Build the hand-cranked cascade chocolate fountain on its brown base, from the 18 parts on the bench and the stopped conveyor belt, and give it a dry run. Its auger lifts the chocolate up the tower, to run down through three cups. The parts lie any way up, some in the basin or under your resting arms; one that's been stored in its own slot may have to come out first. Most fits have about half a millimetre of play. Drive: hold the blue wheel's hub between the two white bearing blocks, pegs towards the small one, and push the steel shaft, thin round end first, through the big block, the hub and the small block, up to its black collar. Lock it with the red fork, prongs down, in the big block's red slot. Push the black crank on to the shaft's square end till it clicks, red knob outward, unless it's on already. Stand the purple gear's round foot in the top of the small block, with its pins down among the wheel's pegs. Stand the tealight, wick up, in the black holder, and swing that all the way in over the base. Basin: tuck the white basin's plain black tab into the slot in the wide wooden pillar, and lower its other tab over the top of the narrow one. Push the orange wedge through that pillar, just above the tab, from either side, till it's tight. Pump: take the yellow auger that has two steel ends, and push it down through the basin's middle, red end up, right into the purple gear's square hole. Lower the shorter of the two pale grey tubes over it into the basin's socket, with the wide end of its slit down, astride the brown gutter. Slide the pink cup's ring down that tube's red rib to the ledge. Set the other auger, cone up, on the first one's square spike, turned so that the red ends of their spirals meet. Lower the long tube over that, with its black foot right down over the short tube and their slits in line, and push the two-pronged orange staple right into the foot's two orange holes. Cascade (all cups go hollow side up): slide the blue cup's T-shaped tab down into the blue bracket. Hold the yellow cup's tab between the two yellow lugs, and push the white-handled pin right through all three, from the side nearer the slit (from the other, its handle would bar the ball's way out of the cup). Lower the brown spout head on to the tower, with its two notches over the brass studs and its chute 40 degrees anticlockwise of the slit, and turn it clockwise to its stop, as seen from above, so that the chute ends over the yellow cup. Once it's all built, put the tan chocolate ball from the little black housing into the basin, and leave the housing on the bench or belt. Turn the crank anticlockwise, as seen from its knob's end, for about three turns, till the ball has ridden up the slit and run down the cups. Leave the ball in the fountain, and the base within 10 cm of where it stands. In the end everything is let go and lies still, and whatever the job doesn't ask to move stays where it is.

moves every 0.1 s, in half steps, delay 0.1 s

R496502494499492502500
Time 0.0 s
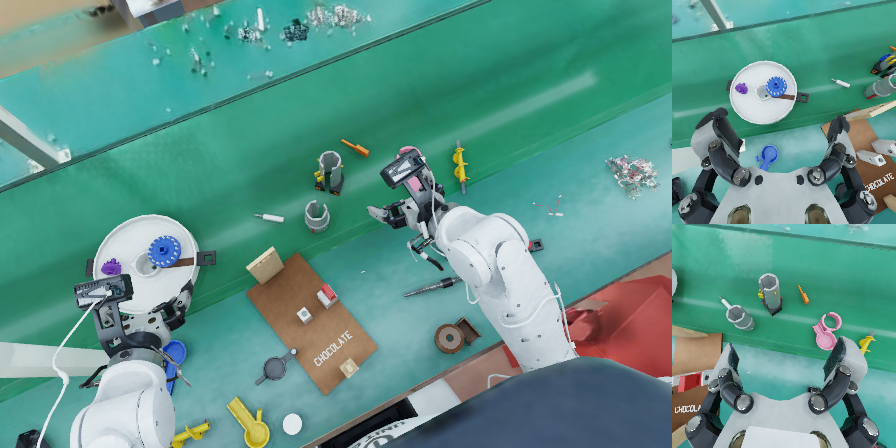C571 R530680335454558567581497558121e601674233 L423674283477557579596503526120e438660158

R491506485501484503500
R492512479500474504491
R488516471499466506491
R492516473500466504488
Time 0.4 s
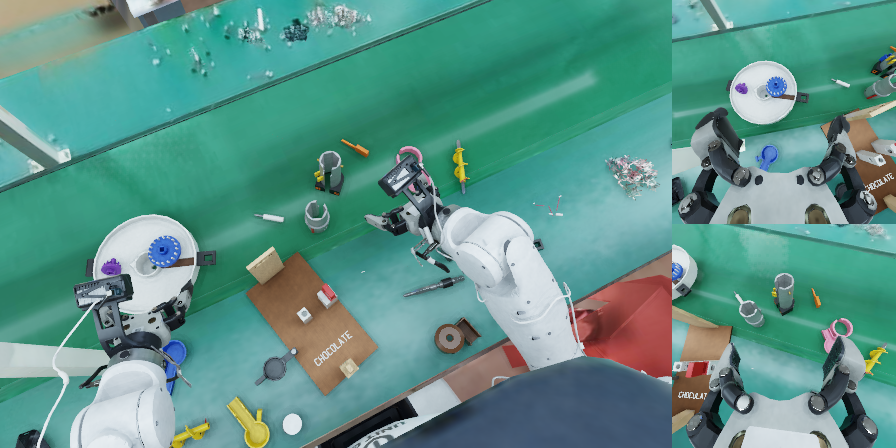C571 R527681330439555557568500573113e605673233 L423674283477557579596503526120e438660158

R490518472500466504492
R488516471499464506490
R490518472499464506493
R489516474499464506490
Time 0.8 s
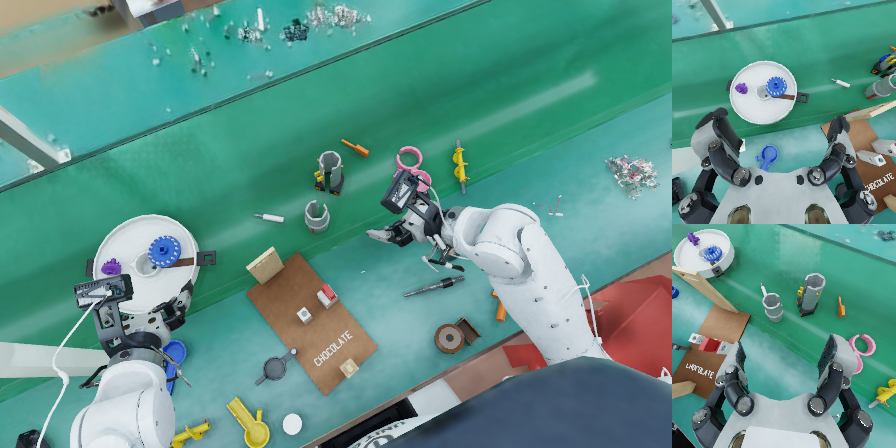C571 R523683324425552541549502587103e611671234 L423674283477557579596503526120e438660158

R488516473499464506493
R487514475502464505490
R486516472500464504493
R484514471499464506490
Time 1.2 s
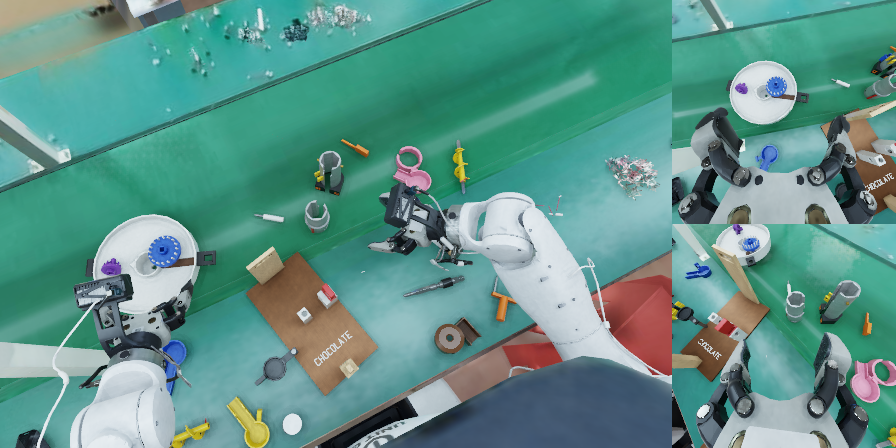C571 R520686317414548519523504597091e615668240 L423674283477557579596503526120e438660158

R484512471501462507493e529472556
R484514471501462507490e528468562
R488518471500462504493
R484514471499464506490
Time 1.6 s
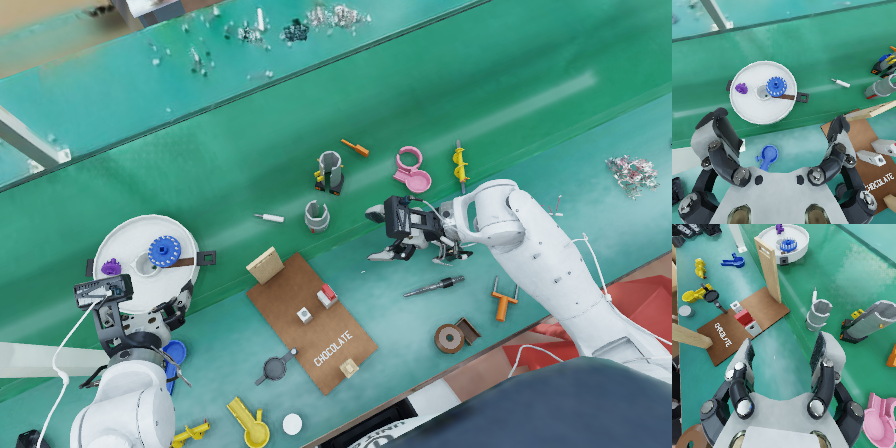C571 R516689309410542491491503600078e620660254 L423674283477557579596503526120e438660158

R485512474499464506493
R493522471502460501490e530382630
R495524472502460501493
R492520473504460502490e467406608
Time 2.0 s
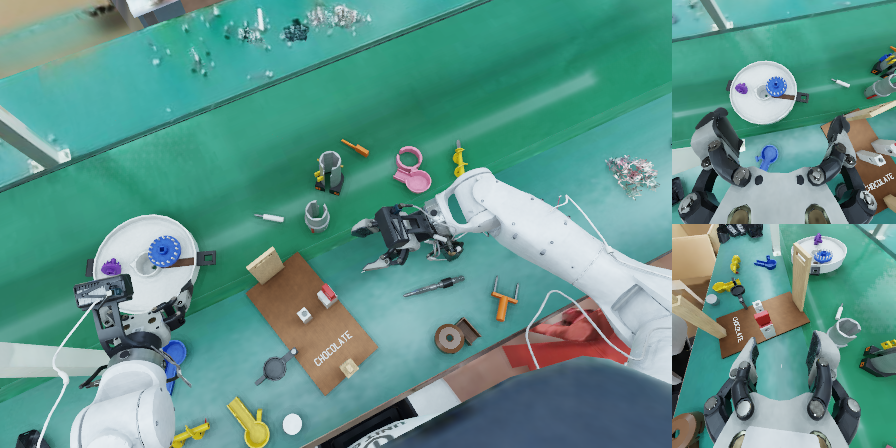C571 R512690303412536470469503595068e623647271 L423674283477557579596503526120e438660158

R489518474505460504493e446420597
R487518475505460504489e433440580
R486518477504466502492
R485512483502476501500
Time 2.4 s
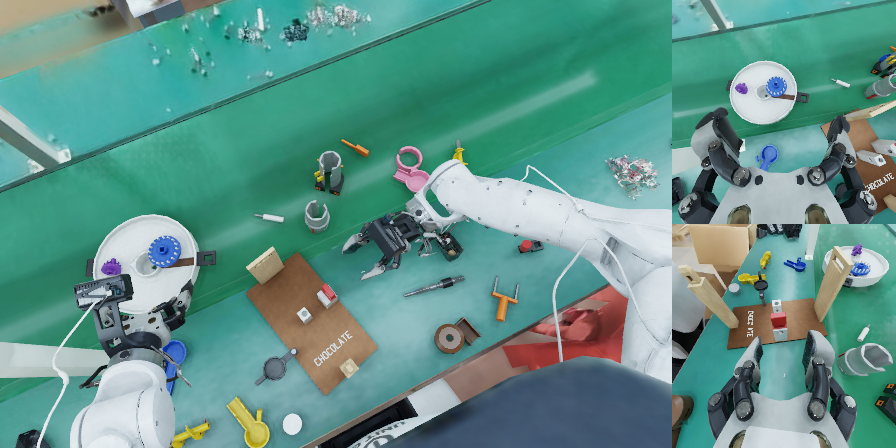C571 R509694296423534446442499582054e614634288 L423674283477557579596503526120e438660158

R486512487502488501500
R489514491
R491512492e481486514
R491510490500498500500e480482516
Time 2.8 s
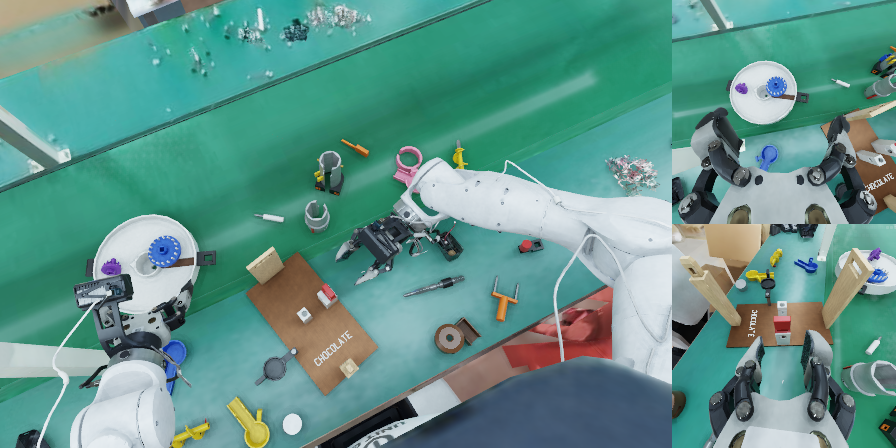C571 R506696294426533442438498579053e608633291 L423674283477557579596503526120e438660158

R493508491
R490506493500496500500
R490508493
R493506495e484484513
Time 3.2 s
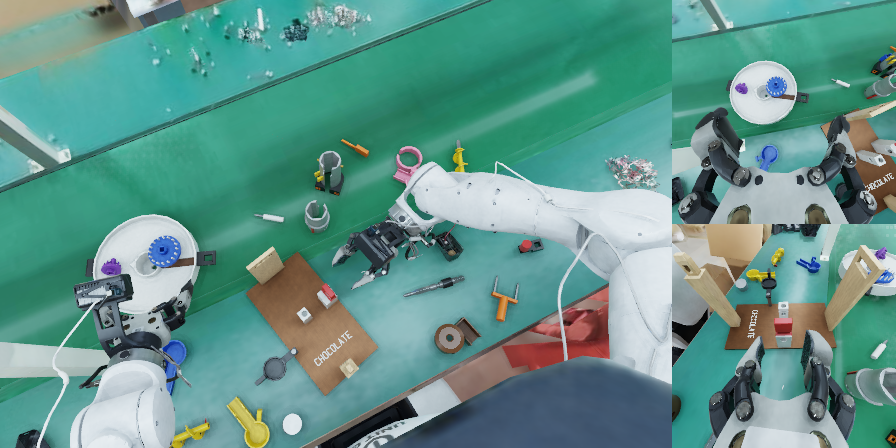C571 R505697292427533441437498577053e606631293 L423674283477557579596503526120e438660158

R499504497e489482511
hold
hold
hold
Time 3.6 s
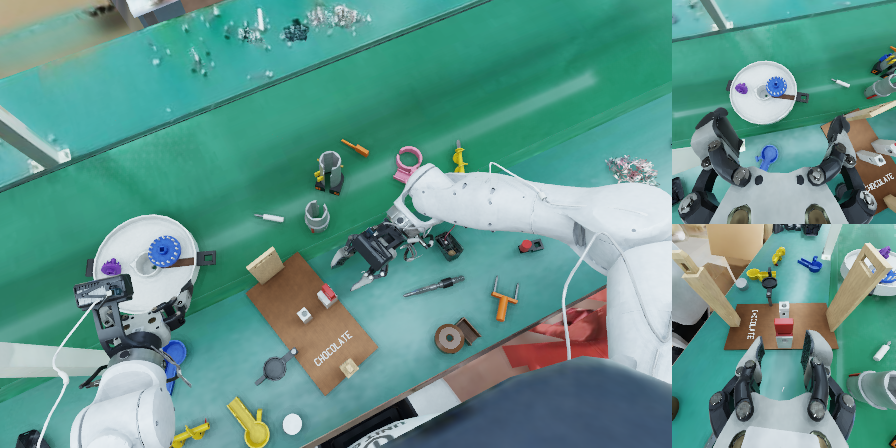C571 R504698291427534440436499577053e604629294 L423674283477557579596503526120e438660158

hold
R491508492
R483516484499500497500
R483518480498500495500
R492512488e485490509
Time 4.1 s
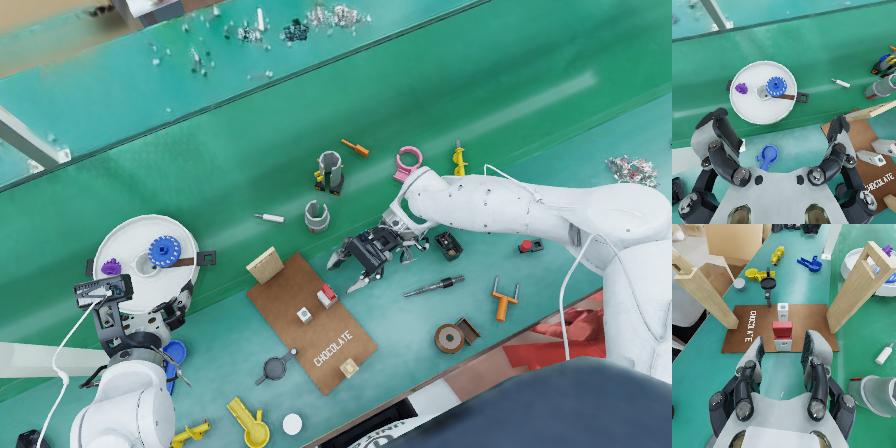C571 R501700290427535441437500577053e602629295 L423674283477557579596503526120e438660158

R494510489e483486510
R493510491
R491508490
R492508492
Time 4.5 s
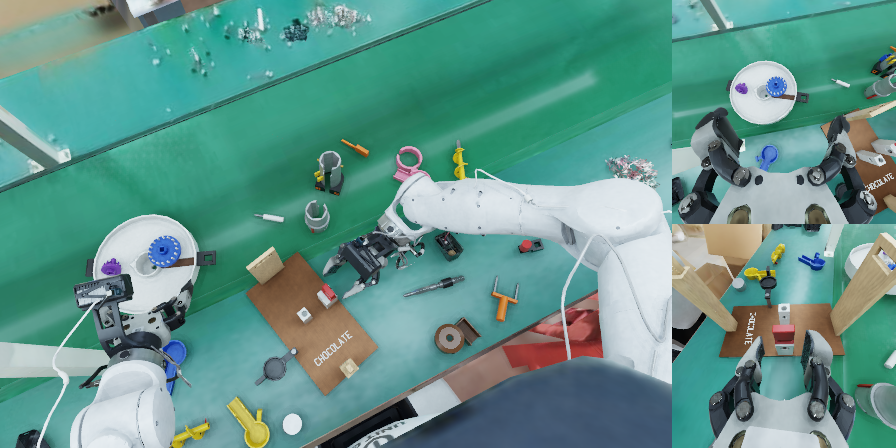C571 R500702288427535440437500577053e599628296 L423674283477557579596503526120e438660158

R493510491
R491512490e482492507
R494508493e481488509
R499504497501498498460
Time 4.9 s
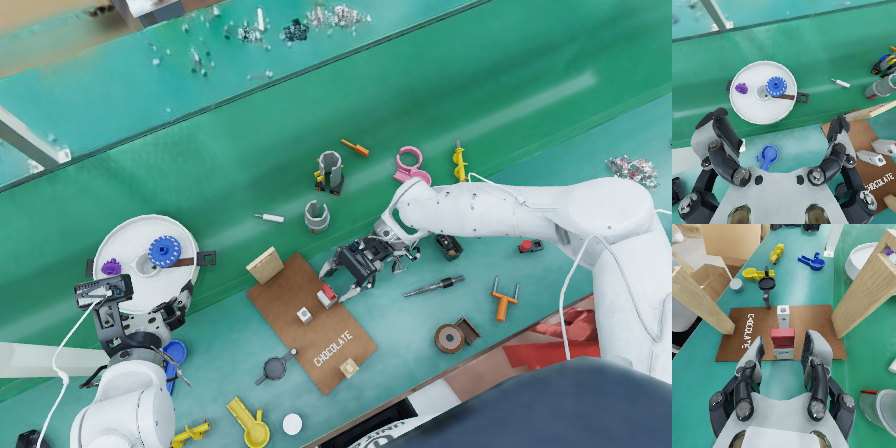C571 R498703286427534441437500578053e597628296 L423674283477557579596503526120e438660158

R501500503500500500460
R500500500500500500460
R501502498500500500471
R501502498500500500471
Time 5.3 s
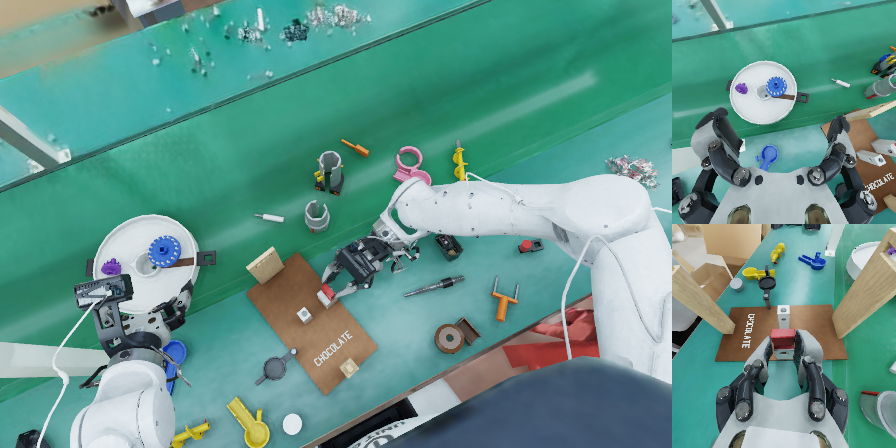C571 R498703286427534440437500577030e597627297 L423674283477557579596503526120e438660158

R501500498500500500471
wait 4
R500482500 L496476505505500504500
R500462500 L493452510509498510500
R502456501 L489430515512496514488
R502458501501500498490 L491426516513498514488
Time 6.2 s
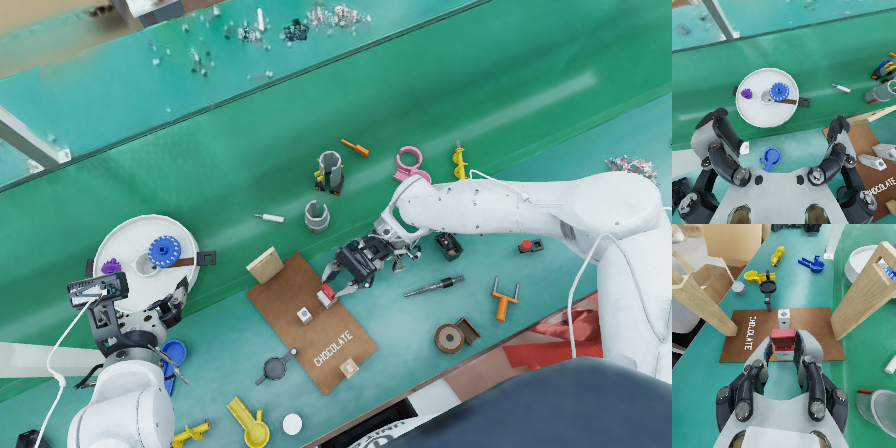C571 R498698286427535441437500577030e599624297 L422666284473552581596507528117e437659160

R502462501e510464507 L491424516515498515492
R499474502e499470508 L496454509509500508500
R509496508508498492490 L496454509508500508491
R515506511513500486490 L491438511511496511491
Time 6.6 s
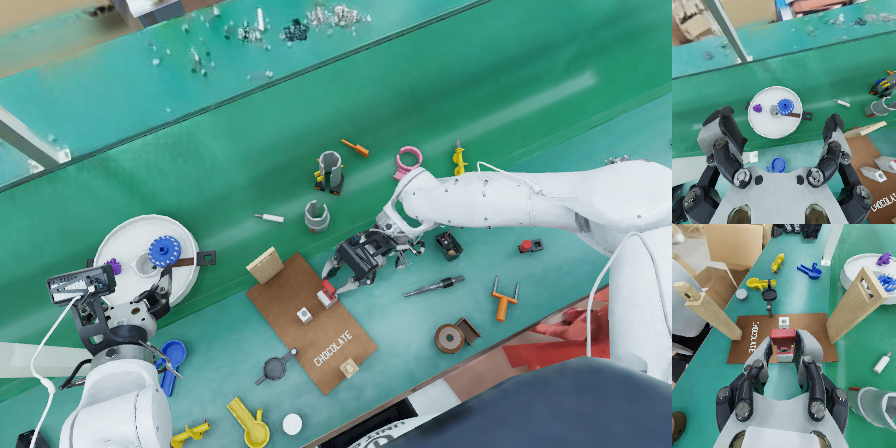C571 R499694287429538441437501577030e601619298 L420655286468544584595512529107e435659163

R517502516513500484490 L489422515515496515494
R512500512509500489490 L496450509511500509500
R512504512509500489490 L494450508509498508500
R518510514513502484490e498464506 L488436508512494512500
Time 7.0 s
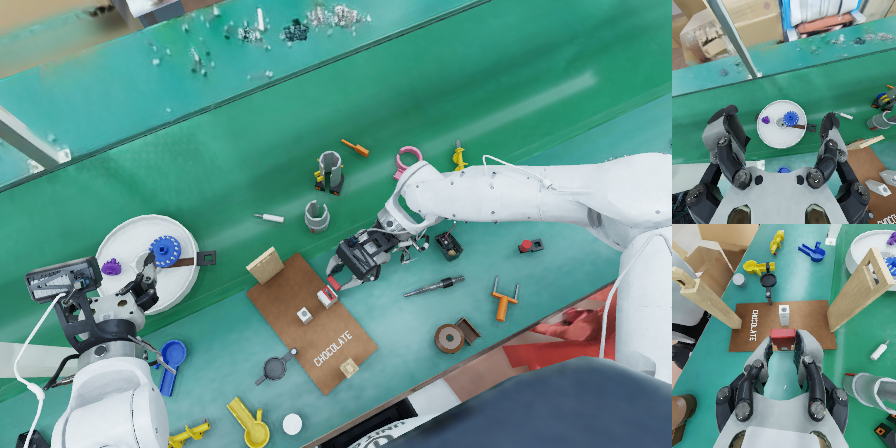C571 R502695289432548445437501578030e602615299 L419645288464535586593516532101e433658166

R521510518517502481490e496458505 L489420511515494515500
R513506510512498488490 L495450507509498508500
R511506509509498489490 L494448504511498509500
R518512514511500483490 L490436504514494513500
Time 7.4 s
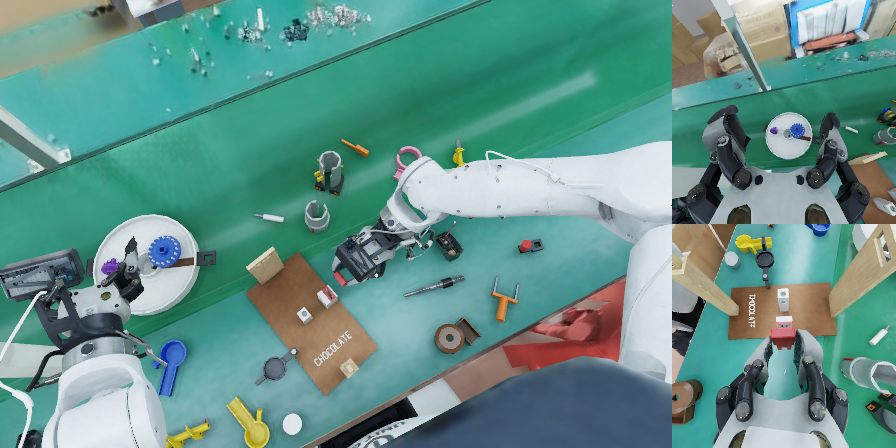C571 R505698292438561451438501578030e602609299 L416632290458524588590521537101e430657170

R519512517515500480490 L487420505515494515500
R511506509511500489490 L494450504509498508500
R511504509511500489490 L495448502511496509500
R520510515511500483490e486468503 L491434501513494514500
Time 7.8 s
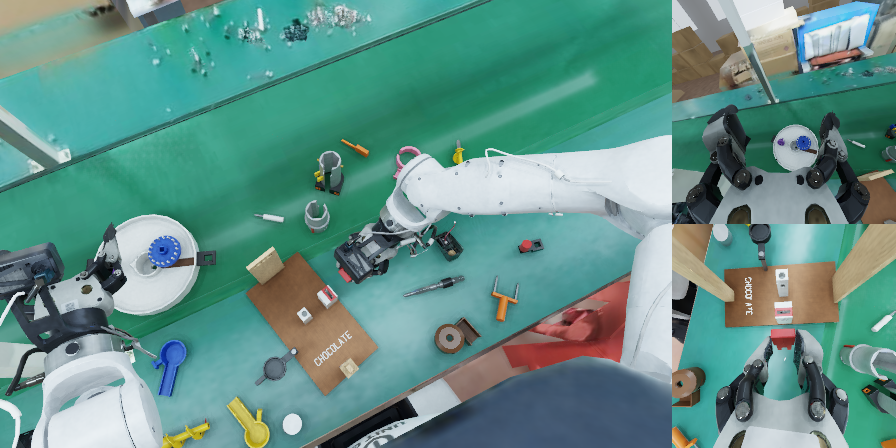C571 R509700295445572457439501579030e601605300 L414620291453513587587525543101e428656174

R519510517515500480490e481464505 L493422501517494516500
R512508512512500488490 L495450502511496509500
R513506510509500489490 L499450502511496511500
R520512515513500484490 L497434501515492515500
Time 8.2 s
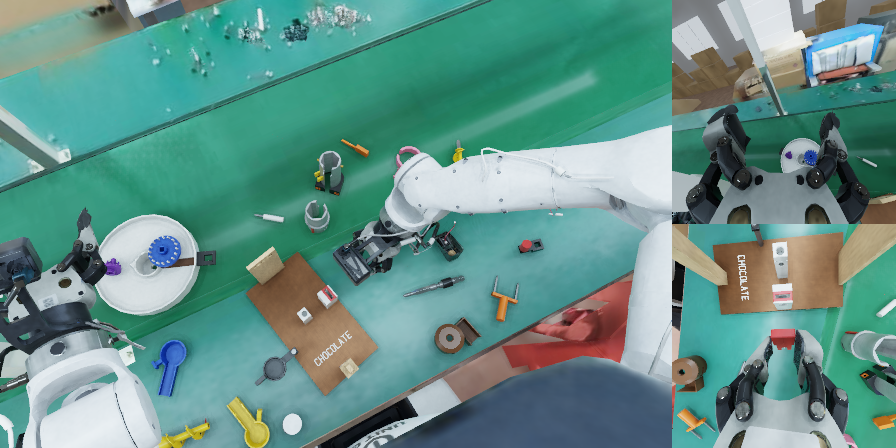C571 R512702297453580463439501579030e599600300 L412609291450502586583528548101e427655177

R519512517517500481490 L497424501517492516500
R509506508510500487490 L499452502511496509500
R511506509510500487490 L502452501512496512500
R521512518514500482490 L504438502514494519500
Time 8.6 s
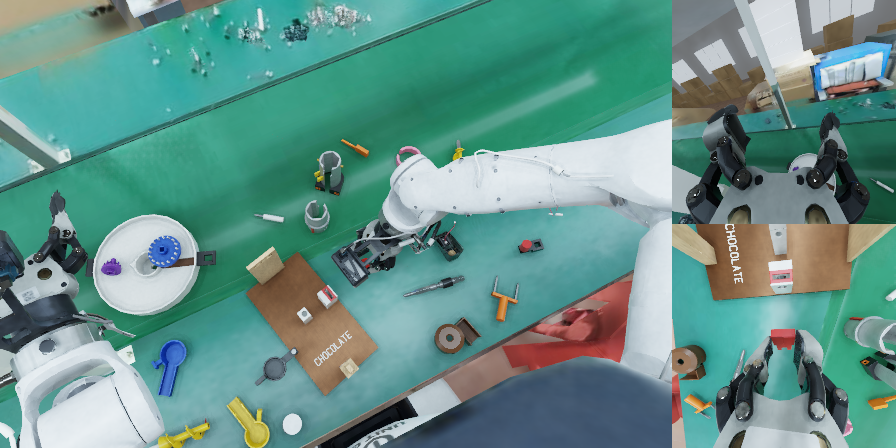C571 R515704300462588470440501580030e597597300 L412597291446488583578531555101e425653182

R522512516515500480490 L506434502514496519500
R523514518518500477490 L510432507516496524500
R526516522520500474490 L516430509518494529500
R518510514514498482490 L514458508509496519500
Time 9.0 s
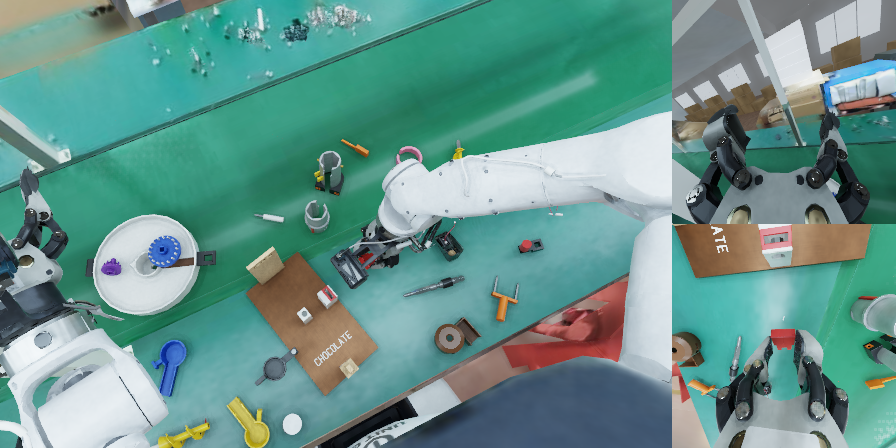C571 R521707305478596484441501581030e592594301 L413581291446467578568537563101e423651187

R520512515514498482490 L521464511508498521500
R527516522520502474490 L529454514513496531500
R530518526523500471490 L537458520511498535500
R530518526523500471490 L539466521509498536500
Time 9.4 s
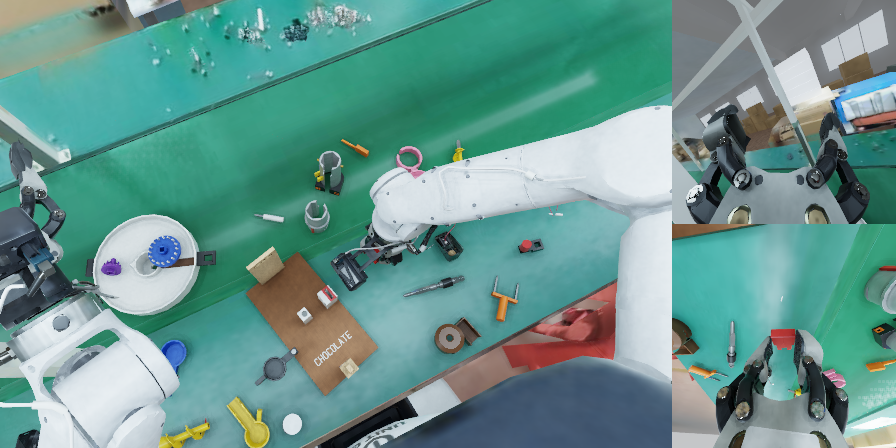C571 R526710309492600495441500581030e586592301 L417573293451453574560543567101e422649190

R533520525524500469490 L541478522508498538500
R531522524524500469490 L542488524506500537500
R530526521521500470490e452526501 L542500524504500536500
R531530524521500472490e452536499 L543504522503500538500
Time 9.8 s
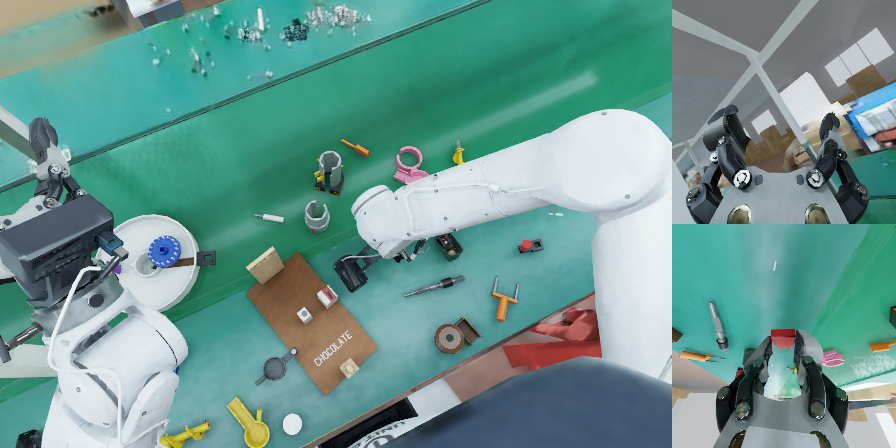C571 R534714315517597514442498581030e574594301 L427568298468436570544555571101e420647191

R516544513512500481490 L544514525499502539500
R508552506507500490490 L544520525499502539500
R506534501 L544528525499502539500
R504512500 L544534525497502538500
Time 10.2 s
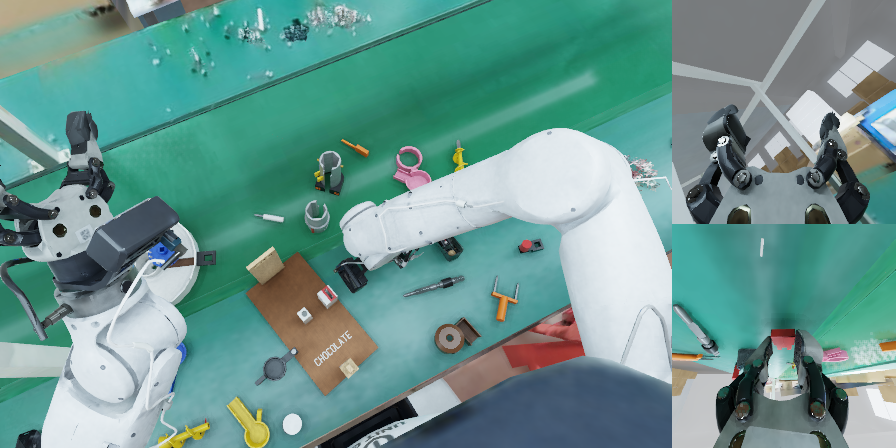C571 R536721317526595520442498582030e568600301 L435571302486430570530564570101e418645190

L542540524497502538500
L542546524497504538500
L539554525493504536500
L540558524493504536500
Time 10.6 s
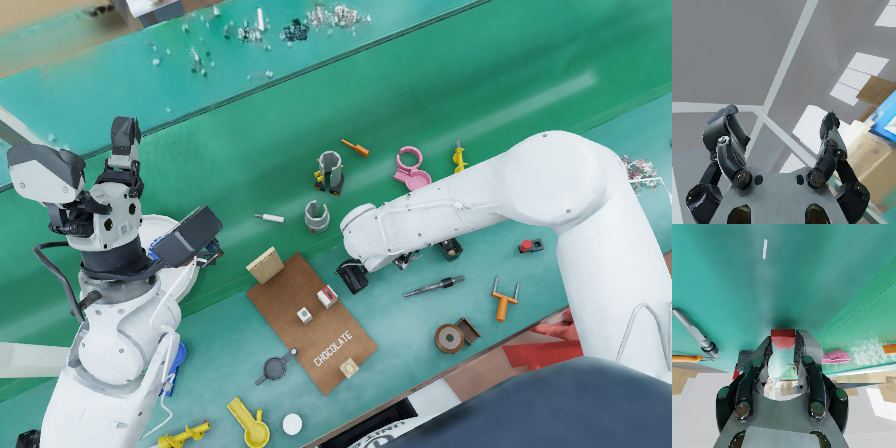C571 R536722317526594520442498582030e568601301 L444579307507430571513572569101e416643189

L524538515495504522500
L521540513494504519500
L531550515495504528500
L524548515494504524500
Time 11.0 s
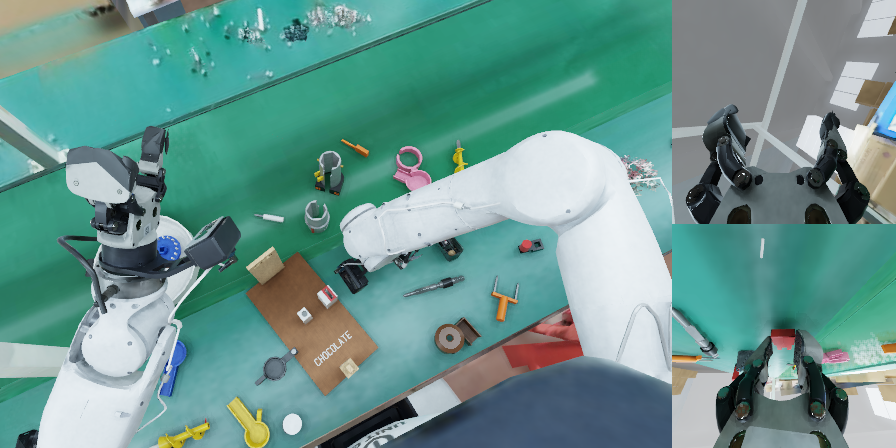C571 R536722317526594521442498582030e568601301 L451588310523436573501576566101e415641189

L521548513493504521500
L525556513493506527500
L521554513492504523500
L517554511492504523500
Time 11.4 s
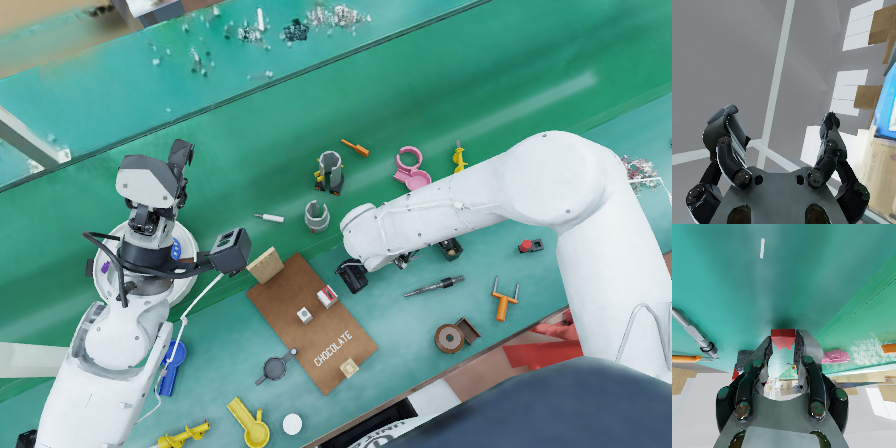C571 R536722317526594521442498581030e568601301 L456598313536445575490578562101e414640188

L522564509493506527500
L516556509492504523500
L514556508491506522500
L515566506491506527500
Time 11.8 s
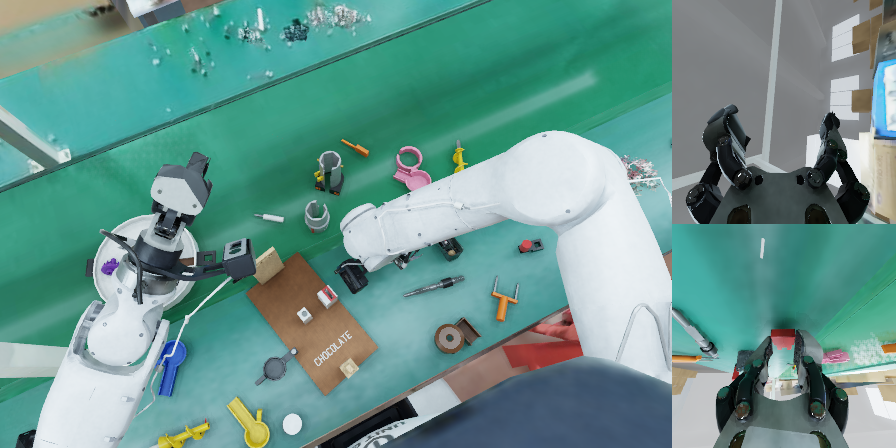C571 R536722317526594521442498581030e568601301 L460610314547456576479578559101e413639189

L508560506492504523500
L509560504491506522500
L509566504491508527500
L507562503492506523500
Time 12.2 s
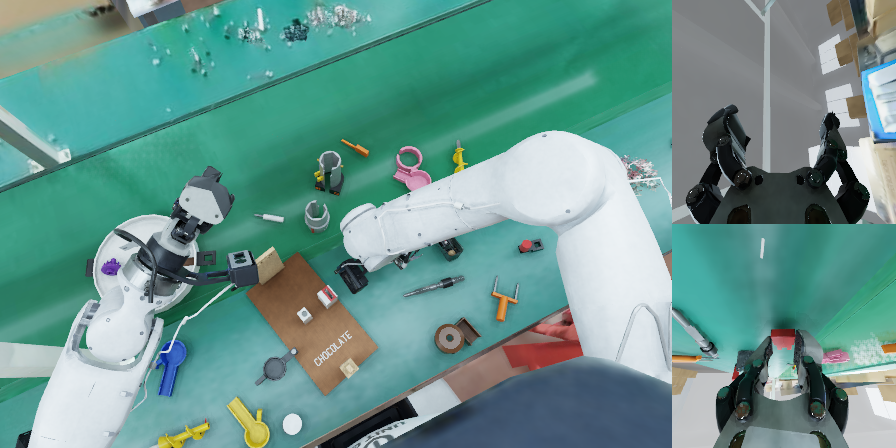C571 R536722317526594521442498581030e568601301 L463622315558470576468577555101e413638189

L506562502491504522500
L506570501490506524500
L502564501491506522500
L500564500491506522500
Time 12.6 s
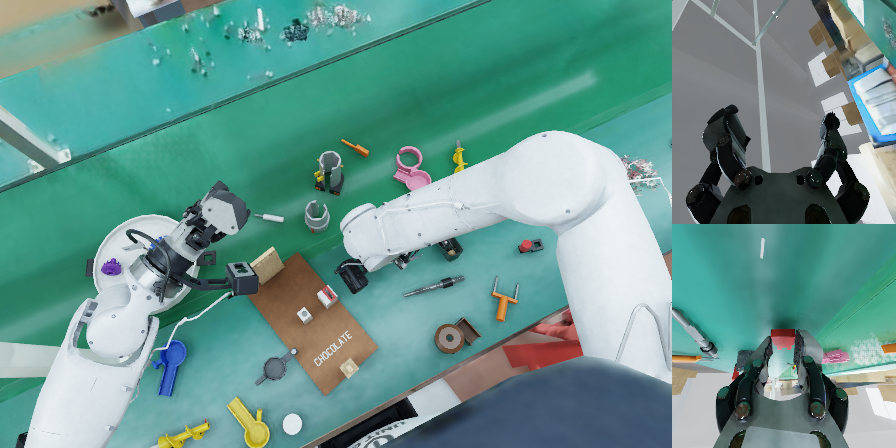C571 R536722317526594521442498581030e568601301 L464636316565485575457574552101e412637190

L501568498489508526500
L501564498491506522500
L496562498492506525500
L493570497490508528500e489474517
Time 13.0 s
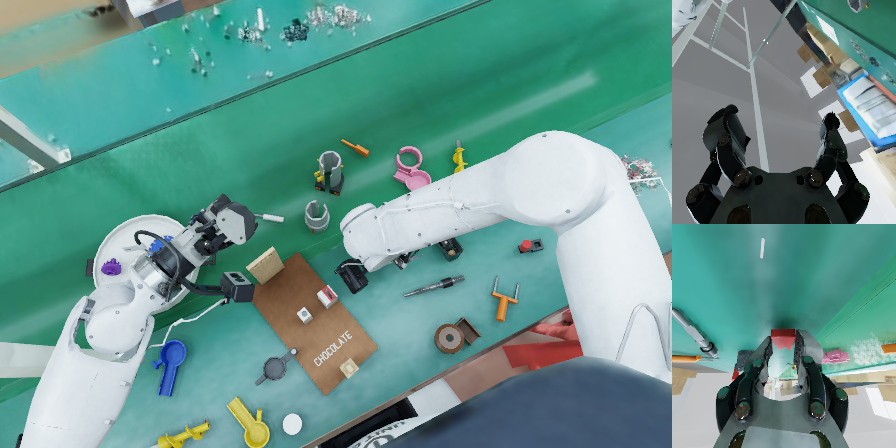C571 R536722317526594521442498581030e568601301 L465651315570504572446568549101e412635192

L489552500491506522500e487472516
L481552498492506525500
L476560496489506530500
L481544498491504520500
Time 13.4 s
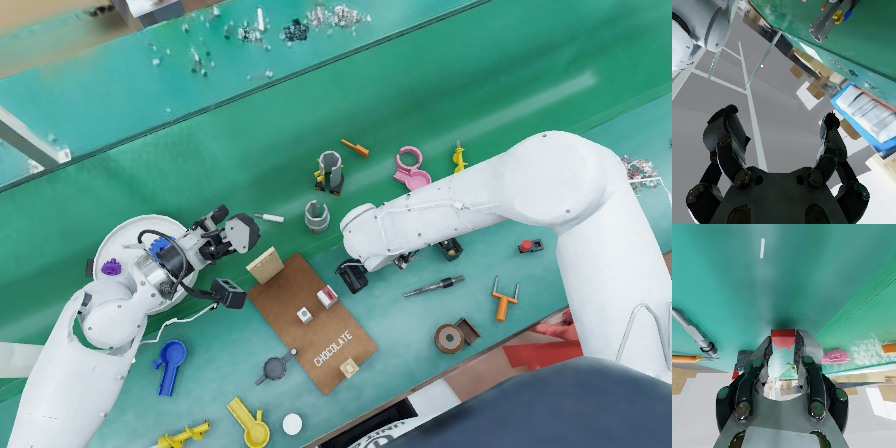C571 R536722317526594521442498581030e568601301 L462661314571520568437562547101e410631194

L477540499492504523500e489470515
L467554497490506533500e490462519
L471536496492504523500
L467532497493504521500
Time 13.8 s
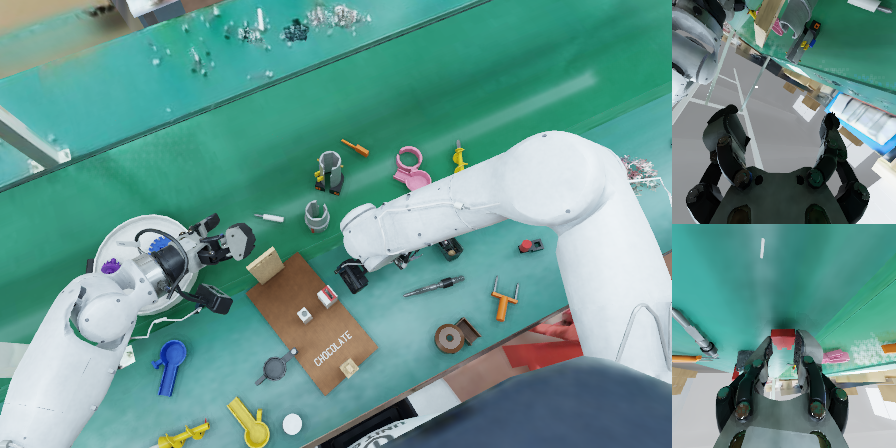C571 R536722317526594521442498581030e568601301 L457671314568537564429553546101e409627197

L457546495491506531500
L468532499493504521500e493466517
L468526499493504521500e493458521
L450538494491506531500
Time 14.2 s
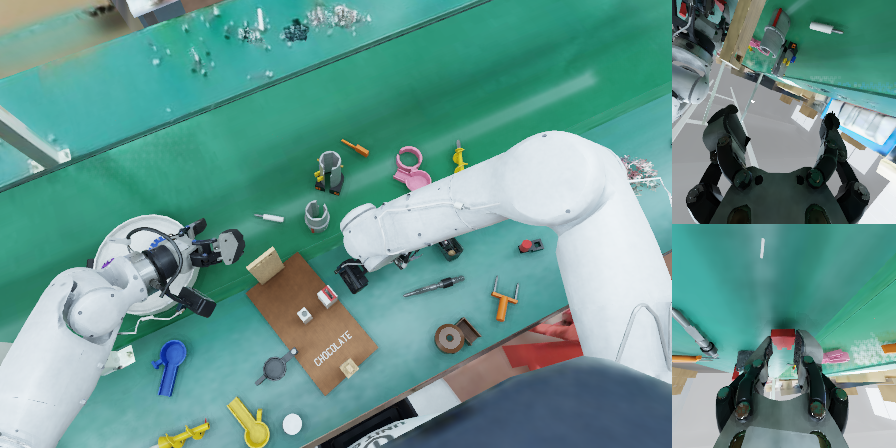C571 R536722317526594521442498581030e568601301 L450679313562552559422542546101e408621200

L460526498494504524500
L460522498494504524500e498450525
L448530495492506529500e500436535
L453522498494504524500
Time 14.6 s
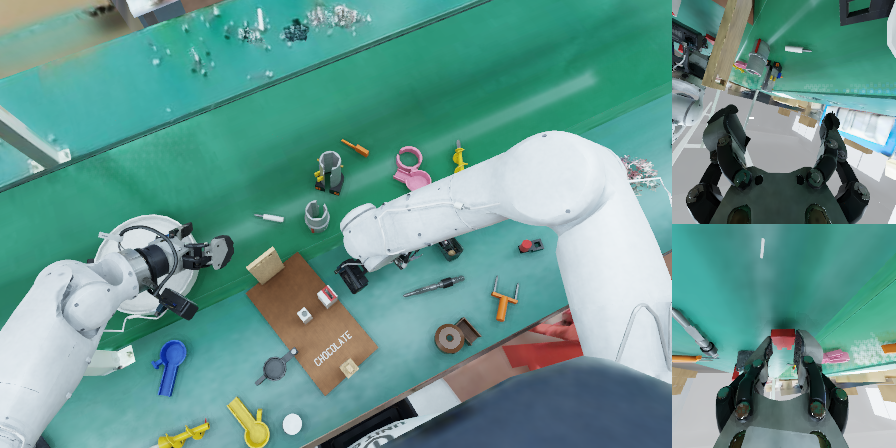C571 R536722317526594521442498581030e568601301 L441685312553566553416529547101e407612205

L451520497494504524500
L441528495493506532500
L451520497494504524500e511452531
L449518498494504525500
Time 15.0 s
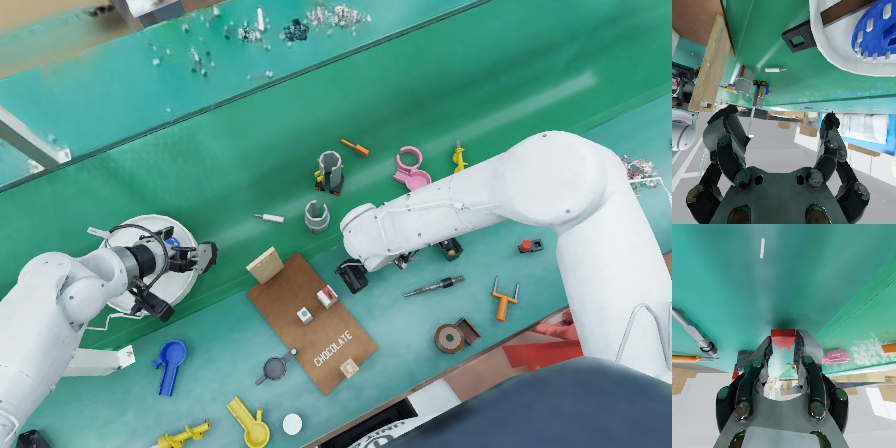C571 R536722317526594521442498581030e568601301 L431690311542576549414516548101e409603210

L438526493491506531500
L450518496494504524500
L450520496494504525500
L437528495493504532500e528468540
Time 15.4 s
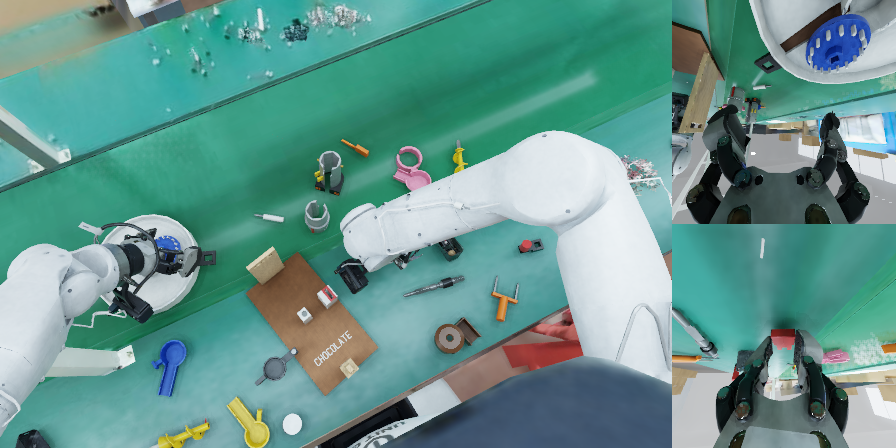C571 R536722317526594521442498581030e568601301 L422695310529585544414504551101e412598216

L450520496494504524500
L456518496495504522500
L459522500495504522500
L461522499494504519500
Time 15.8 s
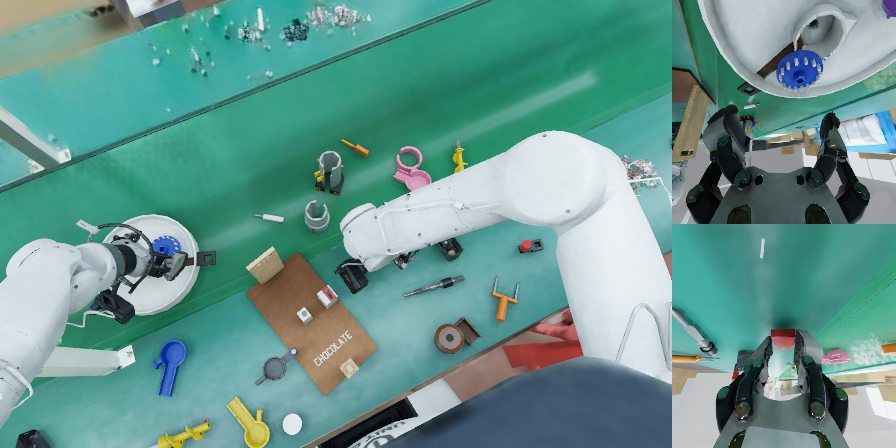C571 R536722317526594521442498581030e568601301 L413699309517590541415493553101e416595221

L466518499496502516500
L481512498499500508500e520490524
L493516501498500504500e524494525
L490516502498502506500
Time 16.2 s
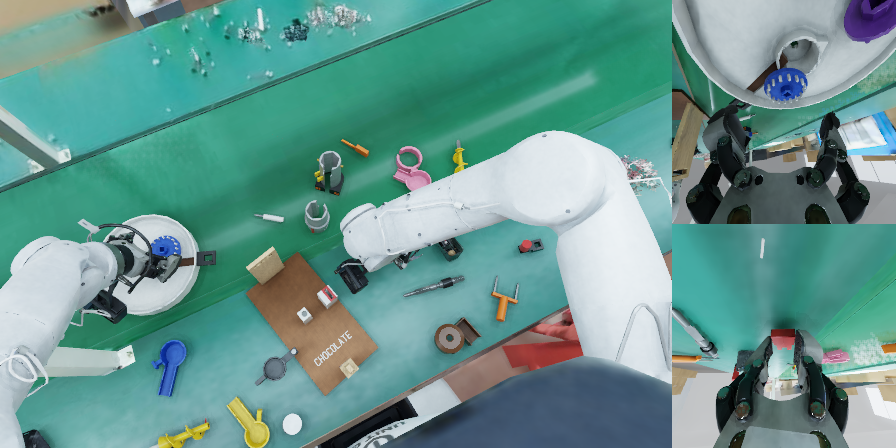C571 R536722317526594521442498581030e568601301 L409702310511592539417487554101e419594226

L492516503
L496518498
L497516501499500502500e525502524
L497516501e530500528
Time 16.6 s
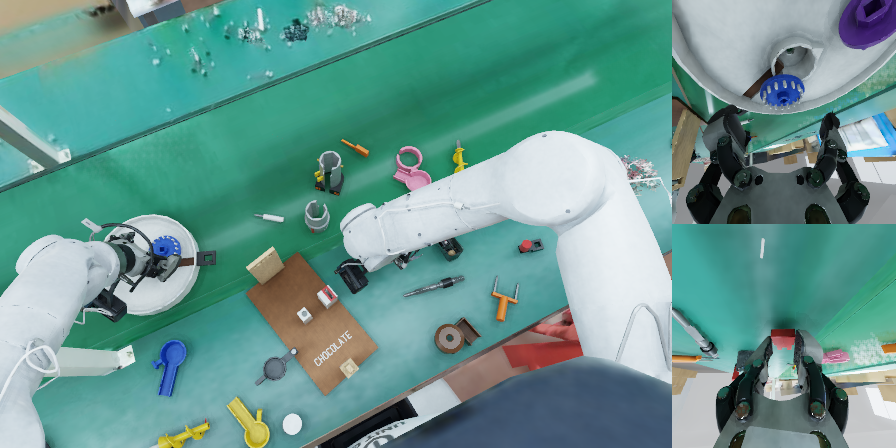C571 R536722317526594521442498581030e568601301 L408705310509592538417486554101e422596228

L494514499498504506500
L491508501
L500506500
Le511498509
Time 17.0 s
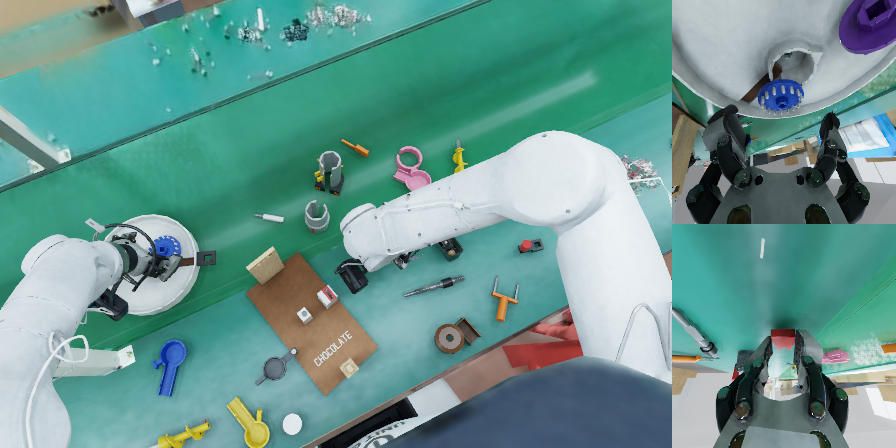C571 R536722317526594521442498581030e568601301 L407707311508592538418485555101e426597232

Le509496508
hold
hold
hold
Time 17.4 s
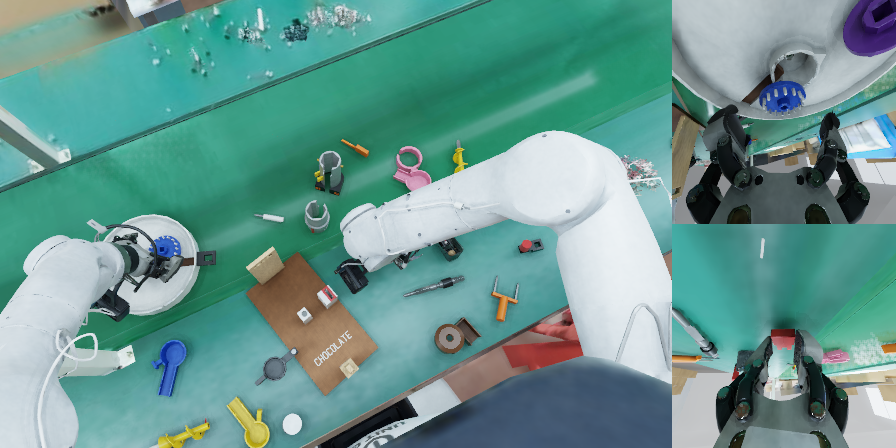C571 R536722317526594521442498581030e568601301 L407707311508592538418485555101e427597233

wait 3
R500504500
R500506500
R500508500
R500510500
R501506498
hold
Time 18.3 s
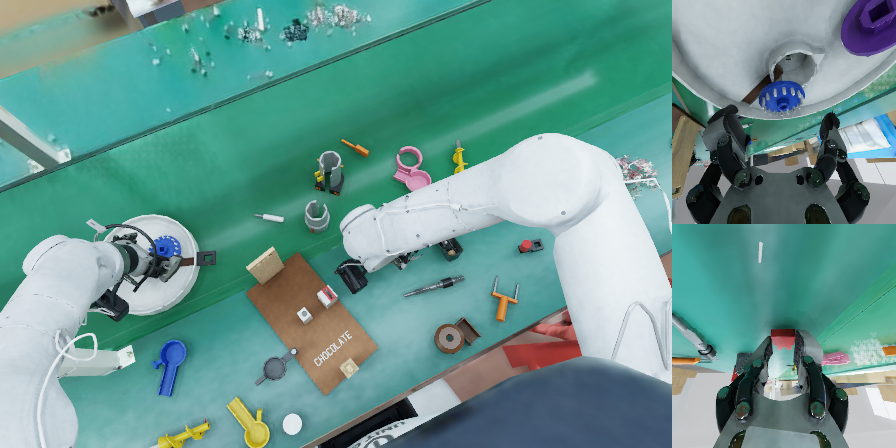C571 R536724317526594521442498581030e567602301 L407707311508592538418485555101e427596233

hold
hold
R500500500500500500520 L500514504
R500500500500500500520 L499526508501500503500
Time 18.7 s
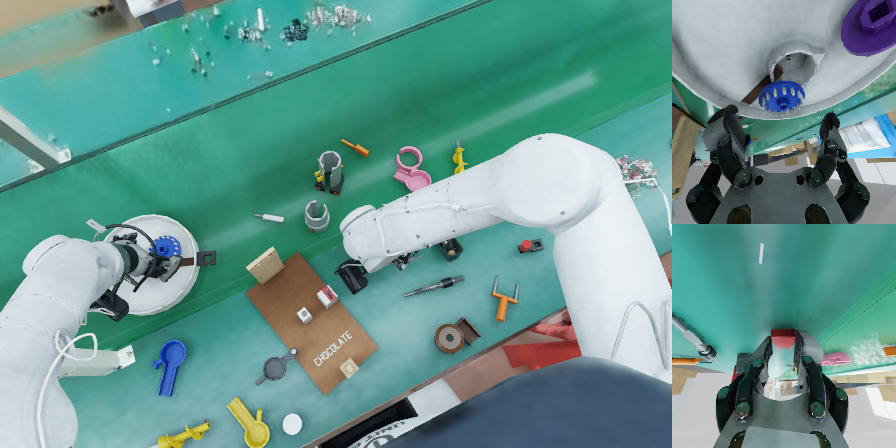C571 R536724317526594521442498581030e567602301 L407707311508592538418485555101e427597233

R500500500500500500517 L504532506
L506520502e522514516
L505516504e523510516
L497518501
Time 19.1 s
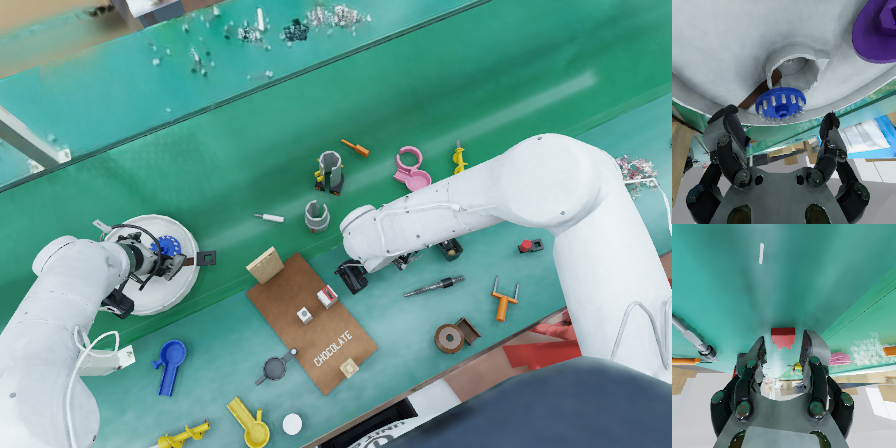C571 R536724317526594521442498581048e567602301 L407711312508592539418484554101e429601235

L499518502
L504518502
L506518502
L506520502
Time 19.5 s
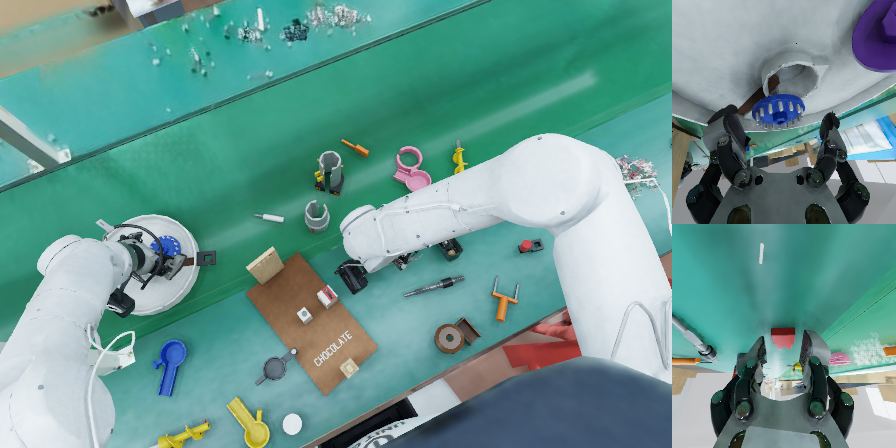C571 R536724317526594521442498581048e567602301 L406714313507592538418483555101e431604236

L506514501
L504508500501498498460e512502507
L504504500501498498460e512498507
L500504496499502502460
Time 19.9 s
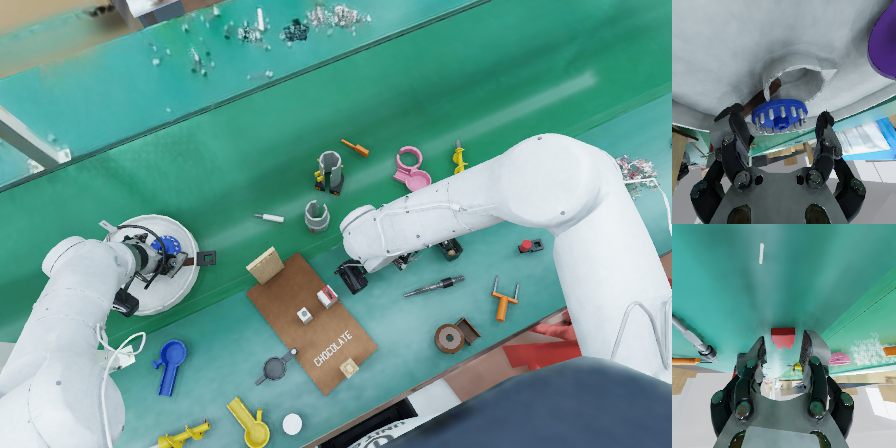C571 R536724317526594521442498581048e567602301 L407716314507592539417484554081e432606237

L501500498500500500460
L503500499500500500460
L502502501500500500460
hold
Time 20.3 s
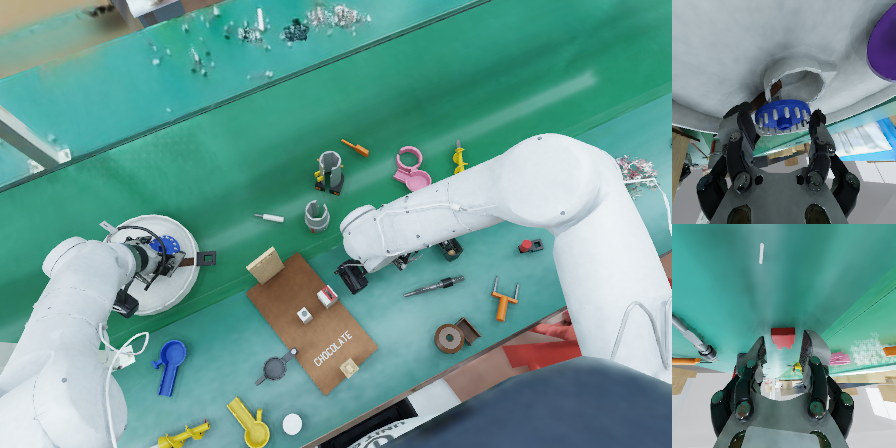C571 R536724317526594521442498581048e567602301 L407716313507592539418483554072e433606237

hold
L503504497
L503504497
hold
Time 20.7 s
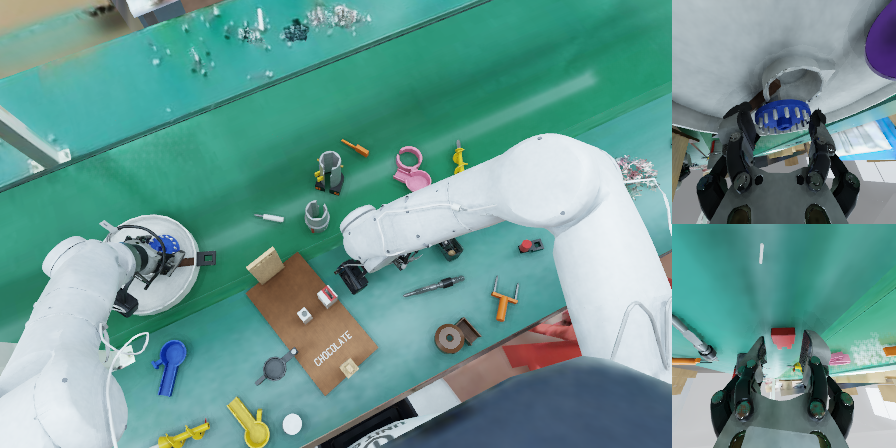C571 R536724317526594521442498581048e567601301 L407716314507592539418483554072e433605237

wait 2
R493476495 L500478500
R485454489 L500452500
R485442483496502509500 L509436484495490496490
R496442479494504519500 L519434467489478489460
